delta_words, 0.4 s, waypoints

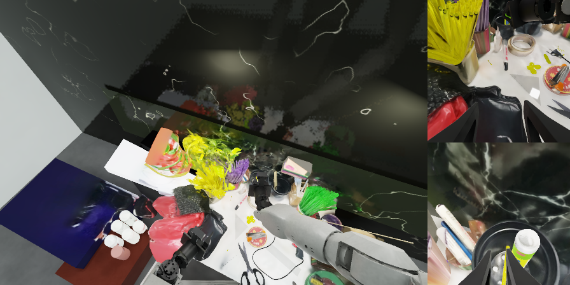R 215 967 443, 3 45 89, 100 0 -3, 14. L -27 883 183, 57 44 70, 77 1 -63, 43. Base. Camera 1066, 0 82 57, 100 0 0

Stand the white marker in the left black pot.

R left 4 up 23 near 43 tipnear 1 ccw 2 tipright 2 close 1 L right 0 open 1 B500500500
